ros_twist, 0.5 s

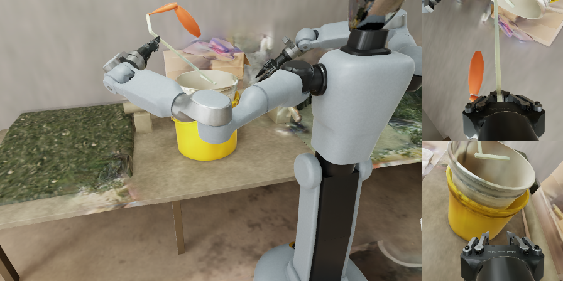R 558 123 335, 23 70 -68, 94 2 33, 36. L 352 628 599, 88 -44 20, 48 74 -48, 11. Camera -786 654 809, 84 -17 -51, -21 -98 -1

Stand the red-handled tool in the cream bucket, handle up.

right_twist: {linear: {x: 0.000, y: 0.000, z: 0.000}, angular: {x: 0.00, y: 0.00, z: 0.00}}
right_gripper: {position: 0.036}
left_twist: {linear: {x: 0.025, y: -0.047, z: -0.014}, angular: {x: 0.26, y: 0.03, z: -0.13}}
left_gripper: {position: 0.000}
